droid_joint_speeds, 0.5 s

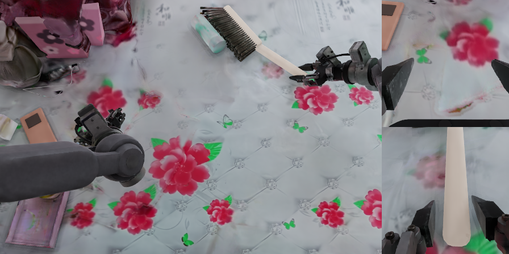R joints -151 -58 62 29 108 7 -57, 752 -286 15, 45 62 -64, 81 -59 0, 46. L joints 114 52 -65 -120 -150 -36 -73, 522 326 120, 60 50 -63, 65 -76 1, 87. Camera 154 2 855, 43 6 -90, 3 -100 -6

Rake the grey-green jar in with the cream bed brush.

[0.18, 0.00, -0.05, 0.40, -0.10, 0.10, 0.15, 0.92, 0.16, 0.15, -0.16, 0.22, 0.03, 0.05, -0.03, 0.00]
